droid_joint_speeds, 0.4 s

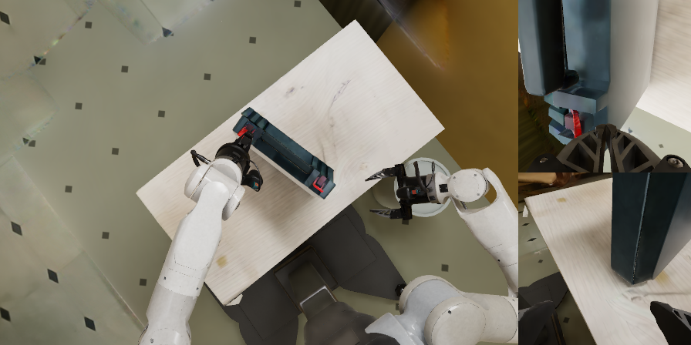R joints -156 -50 141 -118 26 1 69, 202 -315 144, 39 68 -62, 86 -50 0, 82. L joints -10 -77 9 -73 -1 -12 -56, 526 -113 273, 26 -41 -87, -22 85 -47, 0. Camera 396 -71 1272, 5 -3 -100, -62 -78 0

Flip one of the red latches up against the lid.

[0.00, 0.00, 0.00, 0.00, 0.00, 0.00, 0.00, 0.00, 0.03, -0.48, -0.13, 0.60, 0.00, -0.11, -0.14, 1.00]
